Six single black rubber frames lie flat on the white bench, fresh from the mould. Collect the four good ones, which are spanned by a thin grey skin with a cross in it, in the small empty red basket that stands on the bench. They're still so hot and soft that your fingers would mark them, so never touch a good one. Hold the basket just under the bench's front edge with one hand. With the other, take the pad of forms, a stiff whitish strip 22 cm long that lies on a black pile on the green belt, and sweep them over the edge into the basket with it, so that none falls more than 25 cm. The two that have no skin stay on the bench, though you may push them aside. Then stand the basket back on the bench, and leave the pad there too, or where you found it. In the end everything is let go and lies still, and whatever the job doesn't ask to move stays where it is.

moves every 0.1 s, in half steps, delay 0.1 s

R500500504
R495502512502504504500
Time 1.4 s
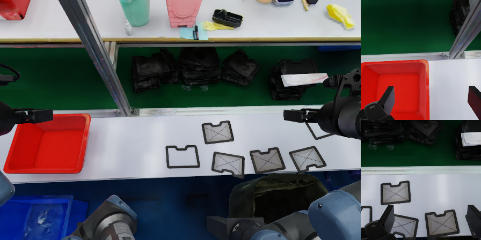C568 R590630310500587549600498504088 L407627306497586551600502502088

R491504528502506508500
R486506541503510514500
R485510557503514518500
R485510569505518522500
R486516581505520524500
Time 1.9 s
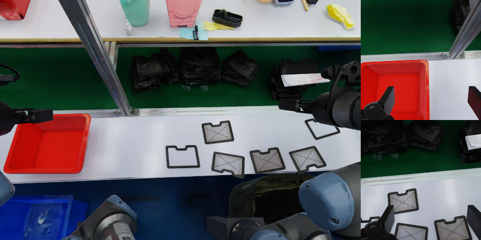C568 R587631317496586551600506498088 L407627306497586551600502502088

R488518592507522528500
R491522600509524530500
R497528606508524534500
R505536610510524537500
R517540613510526539500
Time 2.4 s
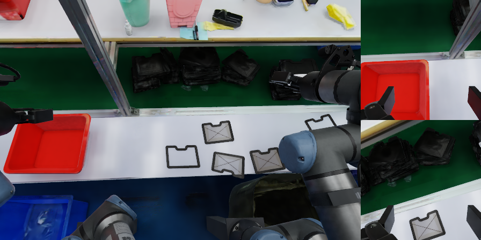C568 R585636338486581557594529482088 L407627306497586551600502502088

R525546611510526539500
R535550608510526539500
R543554602512524541500
R554560593512524541500
R562566581512522541500
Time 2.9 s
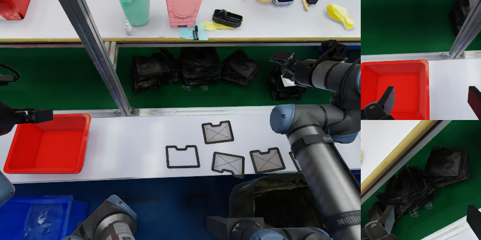C568 R590646364475569568575558469088 L407627306497586551600502502088

R569568567510520539500
R576572554512518539500
R578574540512516537500
R577574528512516535500
R576576511511514533500
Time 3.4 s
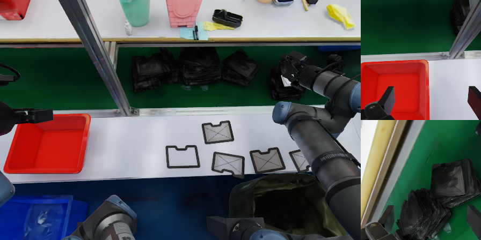C568 R608663379467551580545583466088 L407627306497586551600502502088

R574576499511512533500
R571576487511508531500
R563574479509508526500
R557568471509506524500
R550562466509506522500
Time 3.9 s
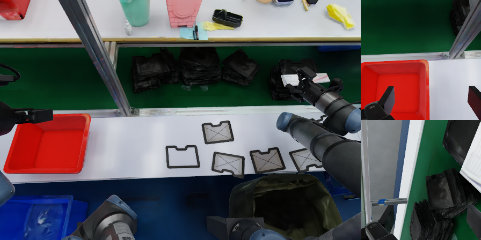C568 R623680378463535586521593471088 L407627306497586551600502502088

R544558462507504518500
R536550466505504514500
R530544465503502512500
R521536471503502512500
R515526477504502508500
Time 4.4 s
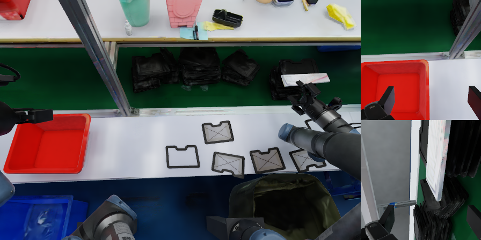C568 R632692370462526589508597475088 L407627306497586551600502502088

R509518486
R504508494
hold
hold
hold
